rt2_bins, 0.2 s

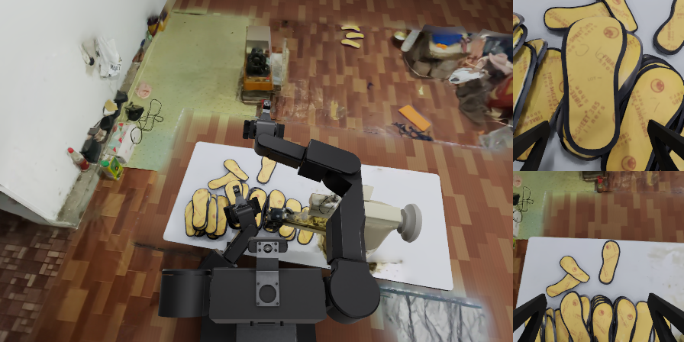R 594 -3 377, 55 0 -84, -9 -99 -6, 99. L 403 82 110, 53 12 -84, 32 -95 7, 97. Camera -120 41 1312, 50 -2 -86, 0 -100 2

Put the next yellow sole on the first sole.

0 128 128 128 128 128 128 0 128 128 127 128 129 128 6
